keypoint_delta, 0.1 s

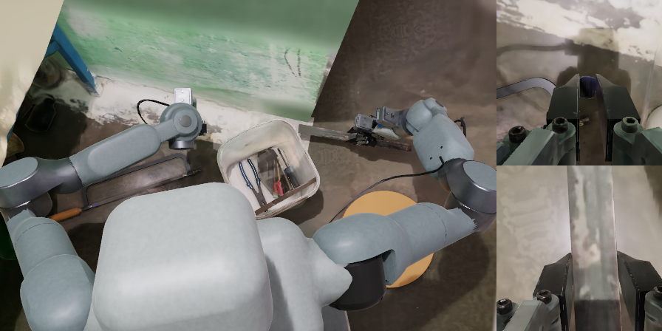R 317 1388 408, -49 87 8, 17 0 99, 28. L -158 1282 396, -3 97 24, 100 2 4, 10. Camera 1451, 0 97 22, 100 0 0

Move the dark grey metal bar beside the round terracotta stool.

R500500500505500527495500473 L502492499493501500507501500
